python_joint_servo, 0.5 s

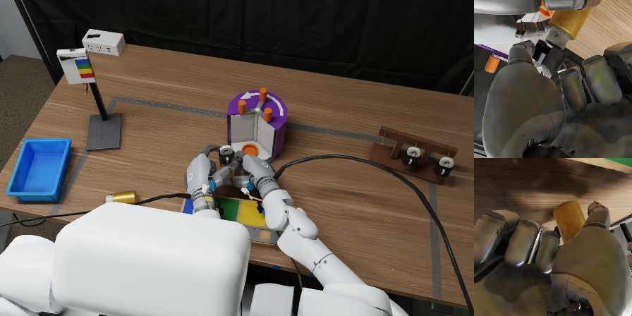R joints -44 -31 -48 -98 -19 -19 -4, 536 45 20, 16 73 -66, -98 21 0, 56, tips -26 -124 246, -23 -191 247, -3 -139 141, 17 -141 135, 35 -148 125. L joints 65 6 37 -103 20 34 50, 539 46 94, 73 -47 -50, 51 86 -6, 38, tips -61 143 224, -63 195 226, -30 149 127, -9 151 124, 10 157 116. Camera -168 -104 1093, 58 10 -81, 17 -98 0
right.servo_j([-0.771, -0.536, -0.836, -1.703, -0.329, -0.325, -0.071])
right.gripper.move(0.056)
right.move_thumb(-0.026, -0.124, 0.246)
right.move_index(-0.023, -0.191, 0.247)
right.move_middle(-0.003, -0.139, 0.141)
right.move_ring(0.017, -0.141, 0.135)
right.move_little(0.035, -0.148, 0.125)
left.servo_j([1.131, 0.099, 0.641, -1.798, 0.356, 0.600, 0.866])
left.gripper.move(0.038)
left.move_thumb(-0.061, 0.143, 0.224)
left.move_index(-0.063, 0.195, 0.226)
left.move_middle(-0.030, 0.149, 0.127)
left.move_ring(-0.009, 0.151, 0.124)
left.move_little(0.010, 0.157, 0.116)

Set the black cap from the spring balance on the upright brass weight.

right.gripper.move(0.058)
left.servo_j([1.154, 0.044, 0.594, -1.710, 0.421, 0.511, 0.839])
left.gripper.move(0.000)
left.move_thumb(-0.061, 0.142, 0.224)
left.move_index(-0.063, 0.194, 0.226)
